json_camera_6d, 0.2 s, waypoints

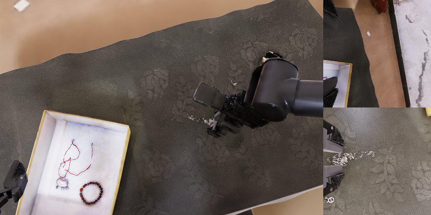R 155 43 1140, -23 16 96, 40 -88 24, 24. L -368 113 868, -2 -64 77, 100 1 3, 82. Camera 1165, 0 -26 -97
{"right": {"position": [0.155, 0.043, 1.140], "rotation": [-0.887, -0.442, -0.137, 0.403, -0.883, 0.239], "gripper": 0.024}, "left": {"position": [-0.368, 0.113, 0.868], "rotation": [0.029, -0.771, -0.636, 0.999, 0.010, 0.034], "gripper": 0.082}}

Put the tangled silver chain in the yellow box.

{"right": {"position": [0.135, 0.057, 1.115], "rotation": [-0.889, -0.440, -0.129, 0.403, -0.883, 0.241], "gripper": 0.003}, "left": {"position": [-0.368, 0.113, 0.868], "rotation": [0.029, -0.771, -0.636, 0.999, 0.010, 0.034], "gripper": 0.082}}
